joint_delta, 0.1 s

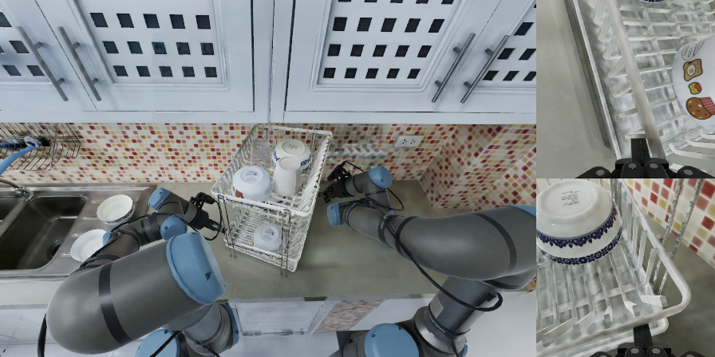R joints -81 -103 -122 -15 115 -36, 579 -229 145, 40 49 -77, 78 -62 0, 0. L joints -65 -89 -131 -63 56 62, 427 188 104, 7 -61 -79, -56 -68 48, 0. Camera -90 40 979, 68 -3 -73, -3 -100 2

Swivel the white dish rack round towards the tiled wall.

R489448578450539434500 L500549446527486499500
